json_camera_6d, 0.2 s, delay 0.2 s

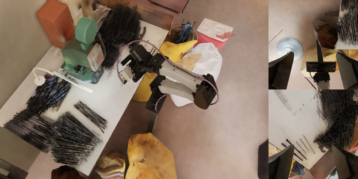R -9 -138 1191, -53 1 85, -55 -77 -33, 77. L -406 325 731, -42 19 89, 45 -80 39, 87. Camera 1121, 0 -43 -90
{"right": {"position": [-0.009, -0.138, 1.191], "rotation": [-0.644, 0.641, -0.417, -0.548, -0.767, -0.334], "gripper": 0.077}, "left": {"position": [-0.406, 0.325, 0.731], "rotation": [-0.785, -0.565, -0.254, 0.452, -0.803, 0.388], "gripper": 0.087}}

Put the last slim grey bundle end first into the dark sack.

{"right": {"position": [-0.042, -0.101, 1.175], "rotation": [-0.417, 0.842, -0.341, -0.748, -0.531, -0.397], "gripper": 0.078}, "left": {"position": [-0.406, 0.325, 0.731], "rotation": [-0.785, -0.565, -0.255, 0.453, -0.803, 0.387], "gripper": 0.087}}
